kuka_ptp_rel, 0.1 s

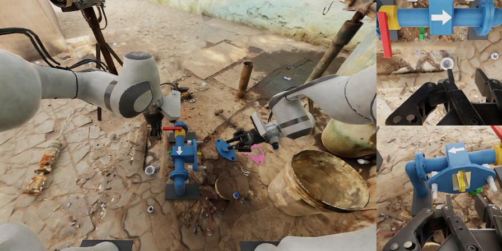R joints -19 18 6 -134 60 111 38, 452 -211 306, -4 86 -51, 99 -3 -13, 37. L joints -34 -8 11 -137 3 129 -119, 434 121 412, 0 0 -100, -100 -3 0, 35. Camera 60 -12 919, 64 1 -76, 1 -100 -1

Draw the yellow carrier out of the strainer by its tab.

R: PTP_REL {A1 0.55, A2 1.50, A3 0.64, A4 0.54, A5 1.02, A6 1.26, A7 -1.35}
R: GRIP(36.6)
L: GRIP(35.7)
